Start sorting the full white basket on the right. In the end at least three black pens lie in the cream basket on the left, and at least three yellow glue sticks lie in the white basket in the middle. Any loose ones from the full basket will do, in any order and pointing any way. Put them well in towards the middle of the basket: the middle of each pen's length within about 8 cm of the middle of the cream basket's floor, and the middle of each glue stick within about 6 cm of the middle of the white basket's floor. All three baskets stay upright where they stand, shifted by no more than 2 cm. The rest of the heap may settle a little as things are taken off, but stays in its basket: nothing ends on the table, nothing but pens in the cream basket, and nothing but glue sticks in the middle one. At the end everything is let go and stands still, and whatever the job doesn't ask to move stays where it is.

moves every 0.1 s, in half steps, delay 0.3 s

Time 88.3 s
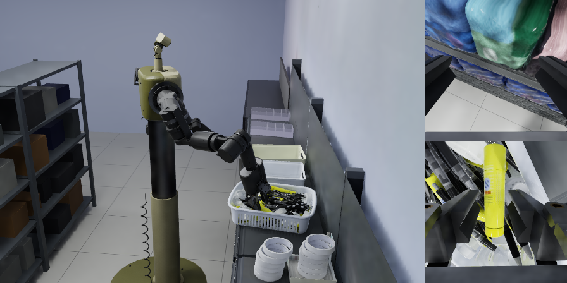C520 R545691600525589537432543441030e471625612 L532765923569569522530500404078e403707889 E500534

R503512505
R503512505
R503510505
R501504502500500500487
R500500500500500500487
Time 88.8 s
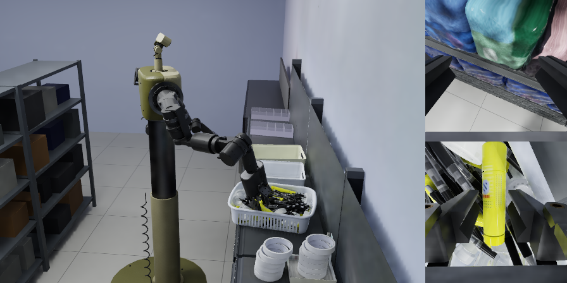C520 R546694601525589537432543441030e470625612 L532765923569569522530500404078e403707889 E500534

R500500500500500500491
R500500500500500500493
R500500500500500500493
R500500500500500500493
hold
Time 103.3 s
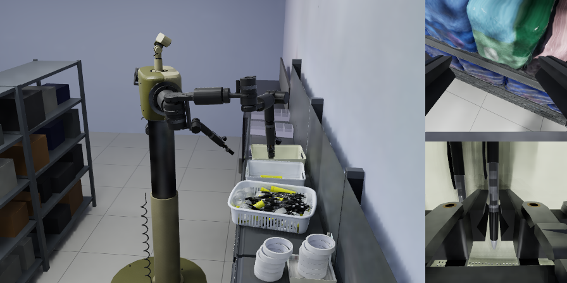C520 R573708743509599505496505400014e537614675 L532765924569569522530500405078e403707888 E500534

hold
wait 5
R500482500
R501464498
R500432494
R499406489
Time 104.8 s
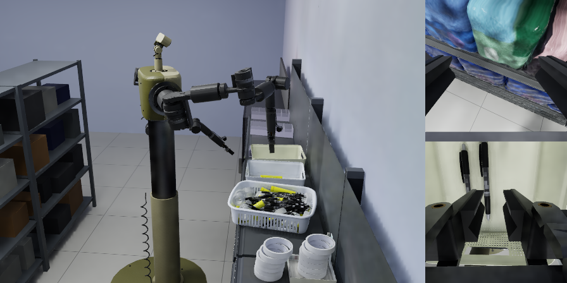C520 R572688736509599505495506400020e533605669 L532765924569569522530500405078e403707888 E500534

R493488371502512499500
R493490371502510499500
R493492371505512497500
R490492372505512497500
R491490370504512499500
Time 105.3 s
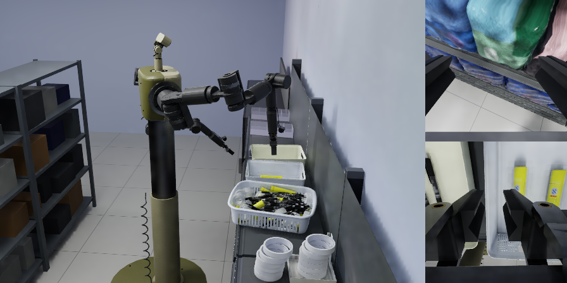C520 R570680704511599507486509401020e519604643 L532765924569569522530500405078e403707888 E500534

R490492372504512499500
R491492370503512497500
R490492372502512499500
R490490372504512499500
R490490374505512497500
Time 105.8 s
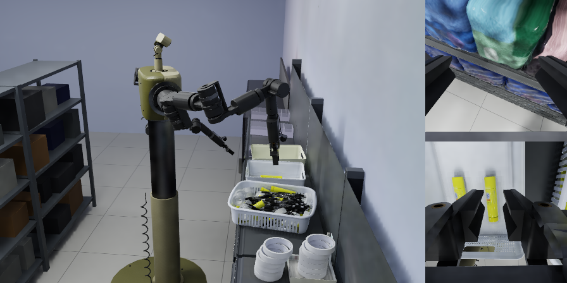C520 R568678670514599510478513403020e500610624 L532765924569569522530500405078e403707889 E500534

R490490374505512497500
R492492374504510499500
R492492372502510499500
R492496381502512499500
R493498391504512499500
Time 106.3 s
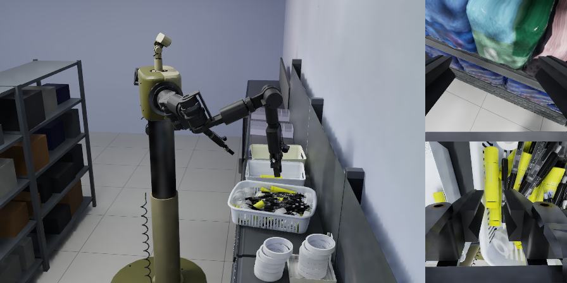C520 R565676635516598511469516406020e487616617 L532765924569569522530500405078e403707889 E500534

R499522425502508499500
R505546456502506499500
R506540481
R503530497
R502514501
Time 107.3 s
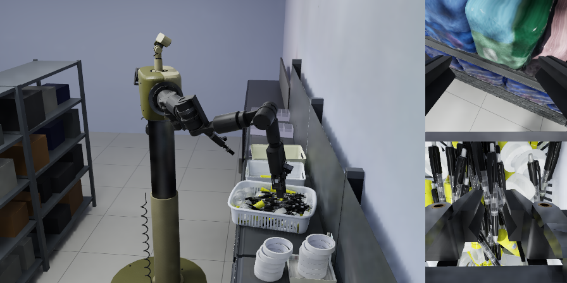C520 R564682606519597513461519410020e484618616 L532765923569569522530500404078e403707889 E500534

R503516503
R503516503
R504518501500498500500
R504518501
R503514503
R501512502500498500500
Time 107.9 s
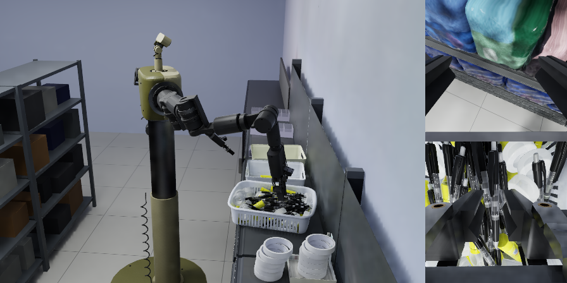C520 R565686607519597513462519409020e484618616 L532765923569569522530500404078e403707889 E500534

R501512502
R502512501
R502512501
R501512502
R502508501499500502486
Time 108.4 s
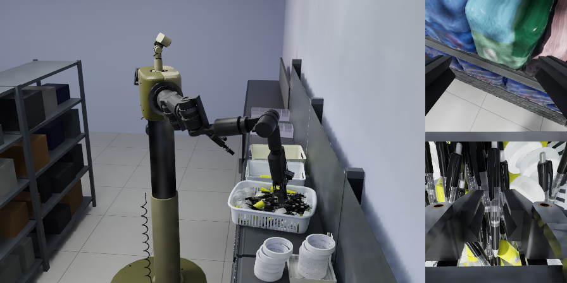C520 R566690607519597513463519409020e484618615 L532765923569569522530500404078e403707889 E500534

R500502500499500502486
R499500502500500500492
hold
hold
hold
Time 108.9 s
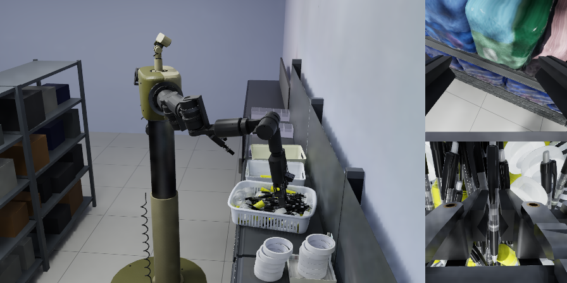C520 R566691607519597513463519409010e484618616 L532765923569569522530500404078e403707889 E500534

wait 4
R499488498
R495474496
R495466496
R499462498
R499468498
R500474500
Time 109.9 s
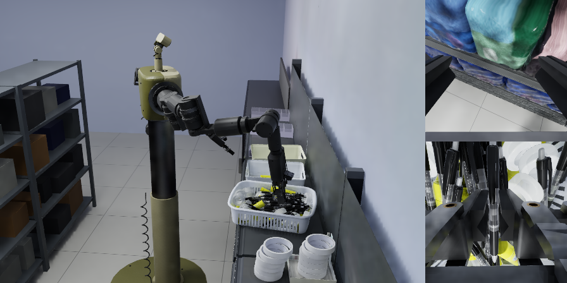C520 R565689607518598513463519409010e484618616 L532765923569569522530500404078e403707889 E500534

R502486501
R502496501
hold
hold
R503500520498498499491
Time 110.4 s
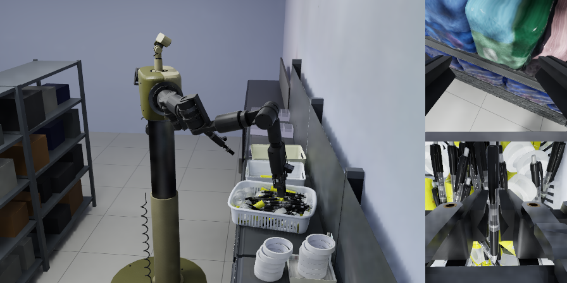C520 R565682607518598513463519409010e485617616 L532765923569569522530500404078e403707889 E500534

R503500538498496501491
R506502571495494503491
R508502598493492502491
R512500616491490502491
R513502627489488503491
R514502629491488503490
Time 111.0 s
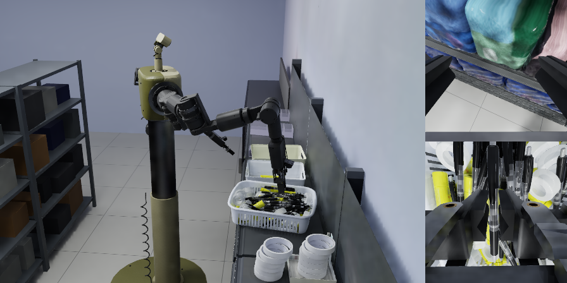C520 R566682618517598511465516408010e486617616 L532765923569569522530500404078e403707889 E500534

R513502631490488505490
R512502629490488505490
R513502633489488503490
R513502633489488503490
R513502633491488503490
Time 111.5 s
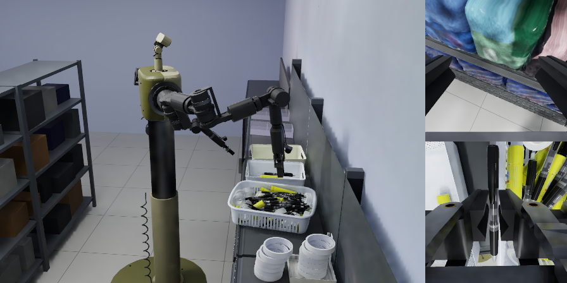C520 R570682652513599503473507404010e497612622 L532765923569569522530500404078e403707889 E500534

R513502631491488503490
R513502633491488503490
R513502633491488503490
R512502635490488505490
R512508635488488505490
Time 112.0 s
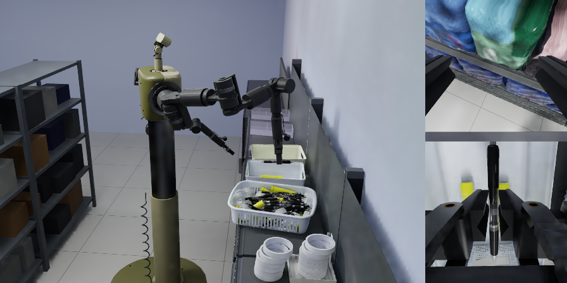C520 R574683687511599495483497402010e517606642 L532765923569569522530500404078e403707889 E500534

R511512633489488503490
R510542615491490503490
R509572597493492504490
R503582561496494501490
R500582527
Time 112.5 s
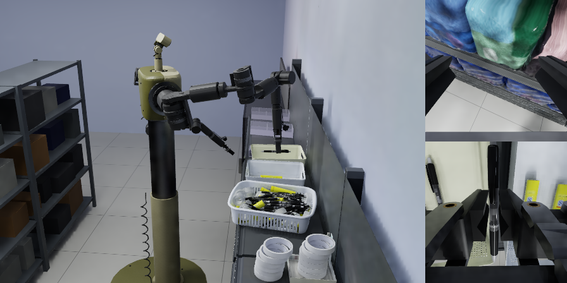C520 R577685722508599487493487401010e534605673 L532765923569569522530500405078e403707889 E500534

R500566506
R499548502
R498534499
R498526499
R500514500500500500514
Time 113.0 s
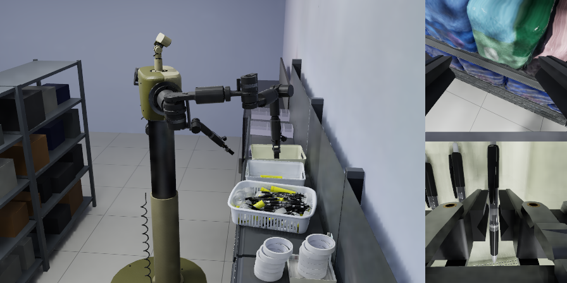C520 R578704734507599484496485401010e538614687 L532765924569569522530500405078e403707888 E500534

R500504500500500500512
R500500500500500500510
hold
hold
hold
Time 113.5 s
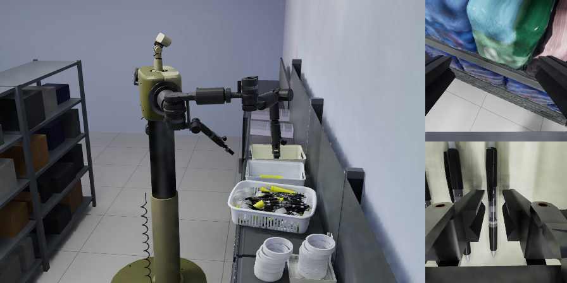C520 R578708734507598484496485401019e538616687 L532765924569569522530500405078e403707888 E500534

hold
hold
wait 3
R500480500
R500460500
R498428493
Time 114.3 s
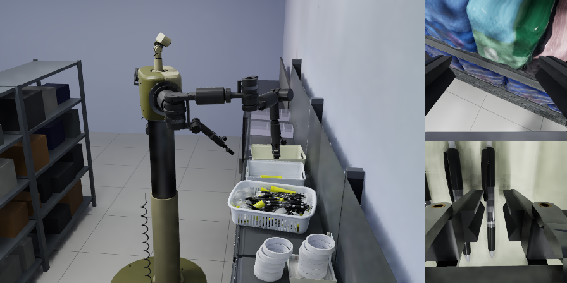C520 R578708734507598484496485401020e538615687 L532765924569569522530500405078e403707888 E500534

R496402486
R488402450505498497500
R477416416509494497500
R471448389512492495500
R469478374514494494500
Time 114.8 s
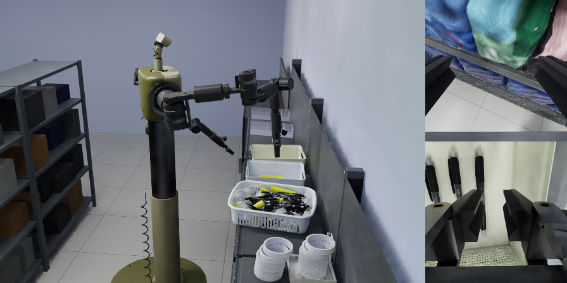C520 R577692731508599485496485401020e536609682 L532765924569569522530500405078e403707888 E500534

R466492369512494493510
R466494369512494493510
R466496371514494496508
R466496369514494496500
R464496368512494493500
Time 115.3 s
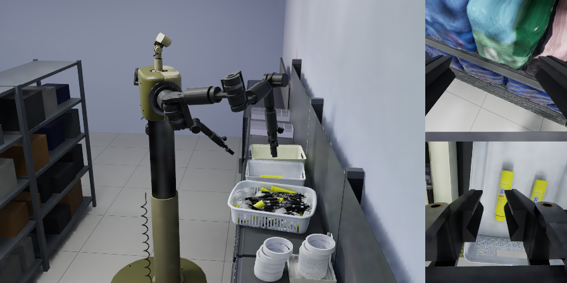C520 R569682700513599496504495400025e521606646 L532765924569569522530500405078e403707889 E500534

R465496373512494493500
R464496370514496494500
R463496372514496494500
R463496372514496496500
R463496372514496496500
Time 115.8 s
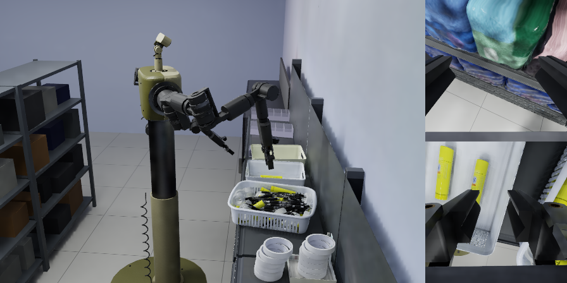C520 R559681666518598509513506401029e491615619 L532765924569569522530500405078e403707889 E500534

R462496374514496494500
R465498373514496494500
R465498379512496495500
R467500386512496495500
R482522422509496497500
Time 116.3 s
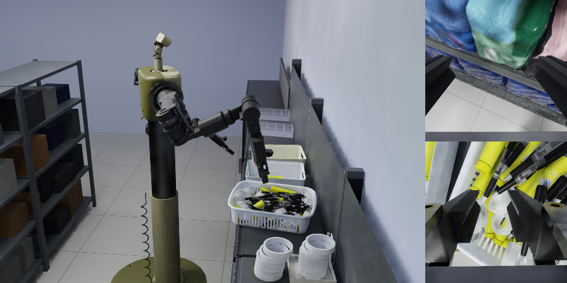C520 R549680631522595522521518404029e468626612 L532765923569569522530500405078e403707889 E500534

R495544455507498498500
R501540482
R504530501
R505516506
R502504501
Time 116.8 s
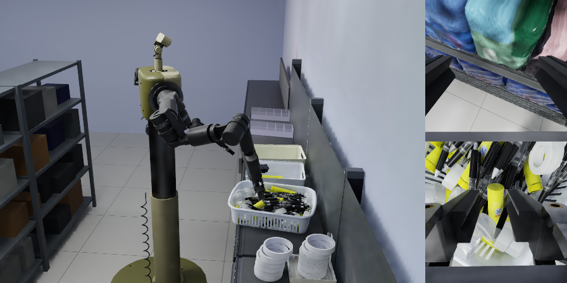C520 R544685609525592531526525407029e464628611 L532765923569569522530500404078e403707889 E500534

hold
hold
R501506502
R503512505
R502516507
R505516506
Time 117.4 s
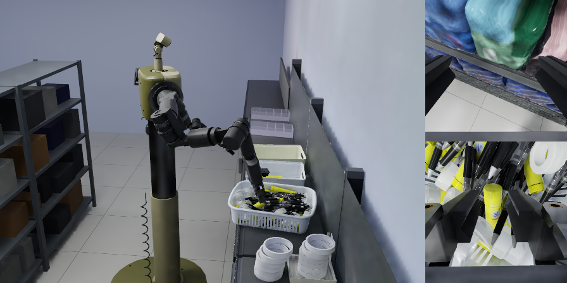C520 R545688609525592531526525407029e463628611 L532765923569569522530500404078e403707889 E500534

R505514506
R505514506
R503514505
R503512505
R503510503
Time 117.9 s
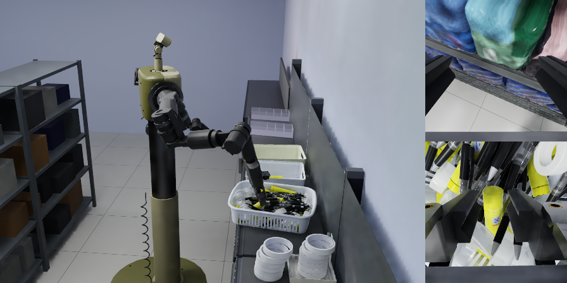C520 R546692611525592531526525407029e462628611 L532765923569569522530500404078e403707889 E500534

R503510503
R503512505
R501510504
R501506502500502500488
R500502500500502500488
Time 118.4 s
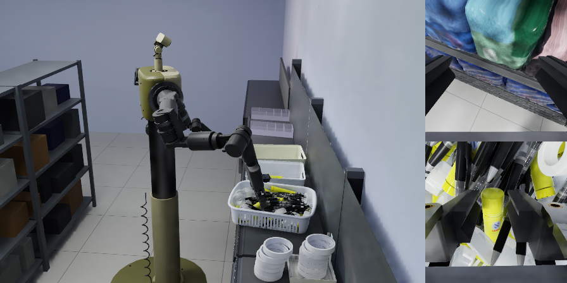C520 R546695612525592531526525407029e462628611 L532765923569569522530500404078e403707889 E500534

R500500500500500500491
R500500500500500500494
R500500500500500500494
R500500500500500500494
R500500500500500500504
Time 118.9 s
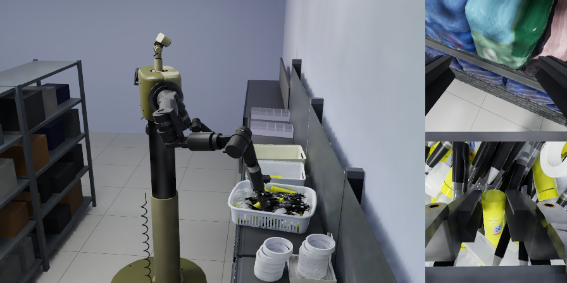C520 R547696613525592531525525406023e462628611 L532765923569569522530500404078e403707889 E500534

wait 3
R508488500
R516478501
R522474502
R525474501
R527474502
R527474502
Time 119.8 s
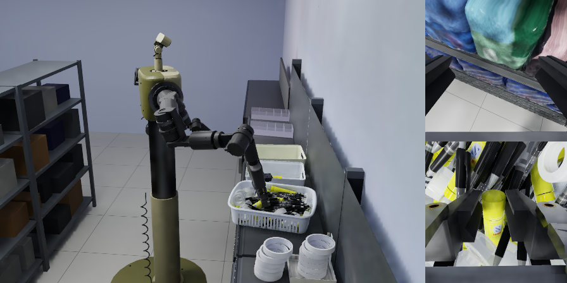C520 R548694612524592531525525406023e464627611 L532765923569569522530500404078e403707889 E500534

R525474501
R525472501
R518462501
R512454501
R506442502
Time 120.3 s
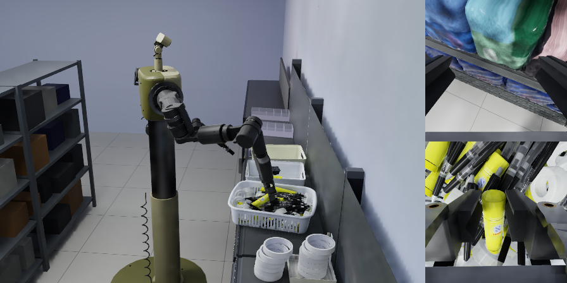C520 R555687613524592531525525406023e472624612 L532765923569569522530500404078e403707889 E500534

R502432501
R502448499
R502468501
R500484500
hold
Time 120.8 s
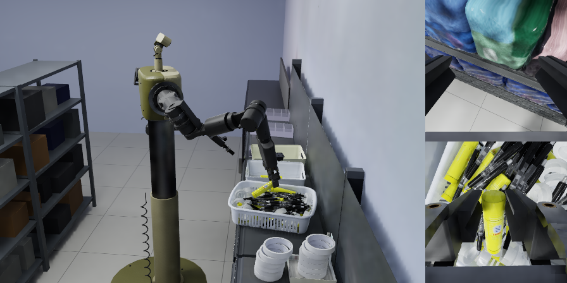C520 R558672613524592531525525406023e479620614 L532765923569569522530500404078e403707889 E500534

hold
hold
R507502519499502504500
R512504537496504507500
R524504568492506512500
R532508591491510518500
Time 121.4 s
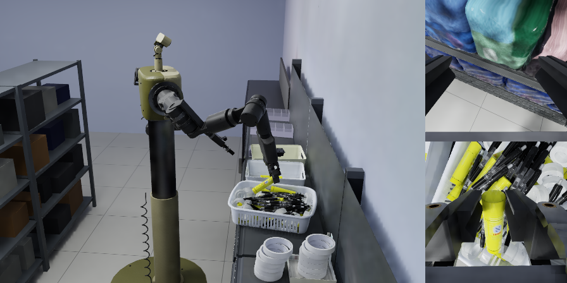C520 R558669613524592531524525406023e481619615 L532765923569569522530500404078e403707889 E500534

R537508607488512519500
R541508616486512521500
R542510621485512523500
R542510621487512523500
R542510625487512523500
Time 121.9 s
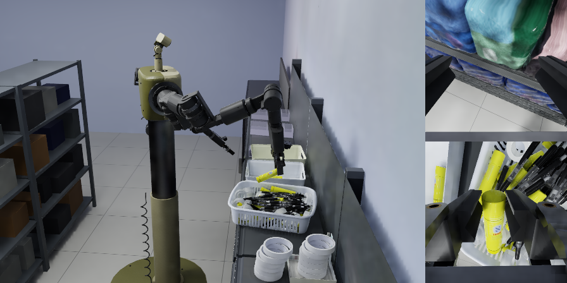C520 R566670635513597521510520402023e491614620 L532765923569569522530500404078e403707889 E500534

R542508625485512523500
R540526620484514527500
R538542613484516527500
R530574590489510516500
R519600564496502507500
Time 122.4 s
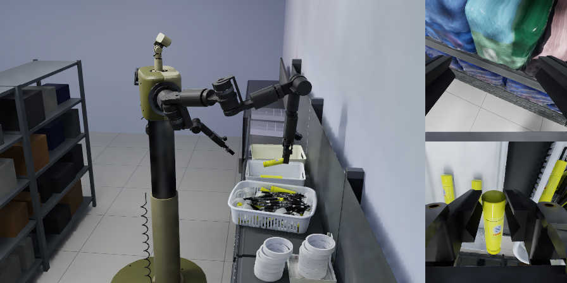C520 R577673667493599508493507401023e518607641 L532765923569569522530500404078e403707889 E500534

R508596530
R502588509
R500566500
R500544500
R498532499
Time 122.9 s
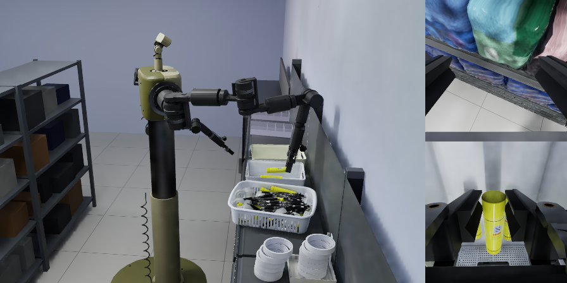C520 R583694685482598501487499401023e533613663 L532765924569569522530500405078e403707888 E500534

R500522500
R500512500500500500514
R500502500500500500511
R500500500500502500508
hold
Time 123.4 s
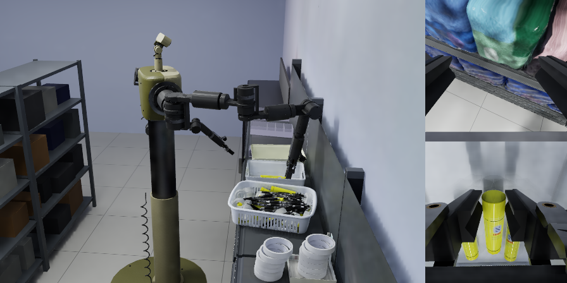C520 R583704685482598501487499401024e533619661 L532765924569569522530500405078e403707889 E500534

hold
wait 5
R500484500
R500466500
R498442499
R494422500
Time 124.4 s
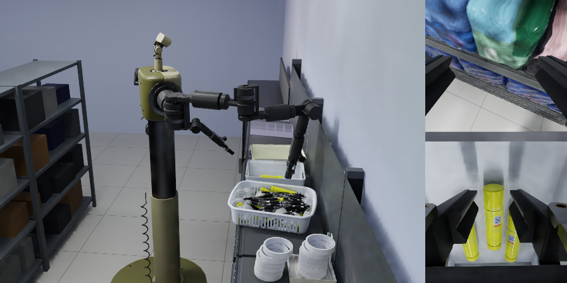C520 R583704685482598501487499401033e533618661 L532765924569569522530500405078e403707889 E500534

R484418504501498498523
R475420505501500498523
R474430503500500500532
R477438501500500500519
R485458502500500500517
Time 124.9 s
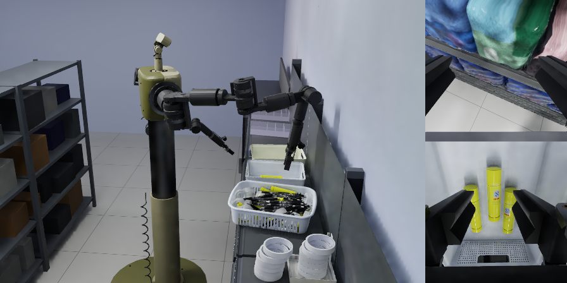C520 R581687685483598501487499401046e531611660 L532765924569569522530500405078e403707889 E500534

R489474501500498500509
R494488500500500500505
hold
hold
hold
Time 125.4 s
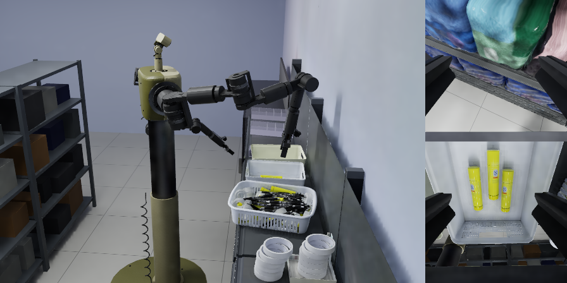C520 R576675686483598501487499401075e529606658 L532765924569569522530500405078e403707889 E500534

hold
hold
hold
hold
hold
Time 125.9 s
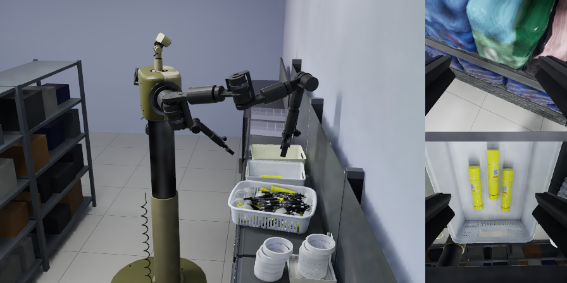C520 R576675686483598501486499401075e529605658 L532765924569569522530500405078e403707889 E500534

hold
hold
hold
hold
hold
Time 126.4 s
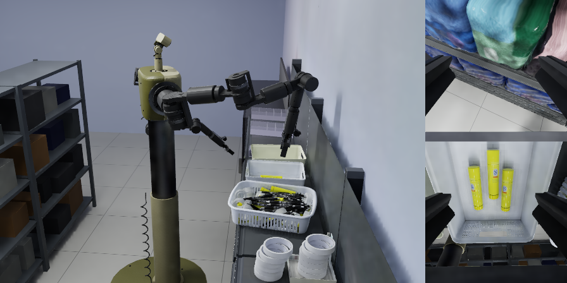C520 R576675686483598501486499401075e529605658 L532765924569569522530500405078e403707889 E500534

hold
hold
hold
hold
hold
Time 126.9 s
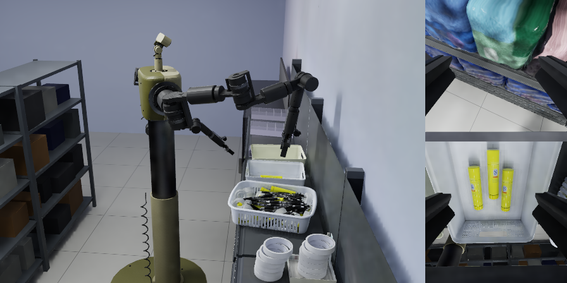C520 R576675686483598501486499401075e529605658 L532765924569569522530500405078e403707889 E500534

done
